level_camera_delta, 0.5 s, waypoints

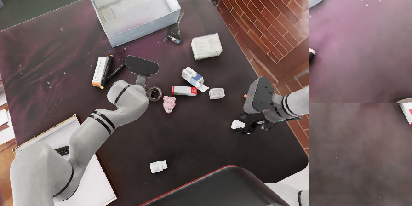R 286 685 128, -23 97 -3, 40 12 91, 49. L -31 735 260, 13 92 37, 95 0 -32, 8. Camera 751, -1 96 28, 100 1 0

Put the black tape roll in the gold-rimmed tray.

R502446500506503480501 L496437491500500500492
